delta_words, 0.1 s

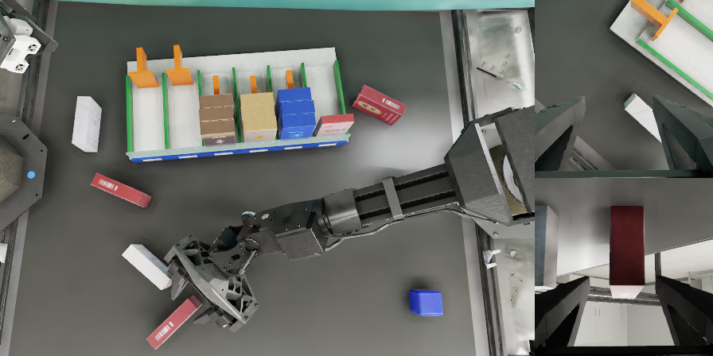R -101 621 -78, -50 71 -50, 71 0 -71, 43. L -298 461 302, 32 90 31, 68 1 -73, 42. Camera 677, 4 98 21, 100 -4 0

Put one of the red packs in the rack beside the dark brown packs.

R left 1 down 29 near 3 tipright 1 L right 0 open 1
